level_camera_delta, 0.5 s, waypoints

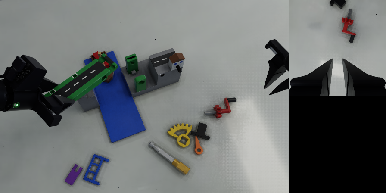R 321 512 260, -21 96 -18, -40 9 91, 19. L -187 465 221, 44 81 39, -72 5 69, 54. Camera 636, 0 91 42, 100 0 0

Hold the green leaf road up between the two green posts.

R500500500500500500501 L570525578499545491460
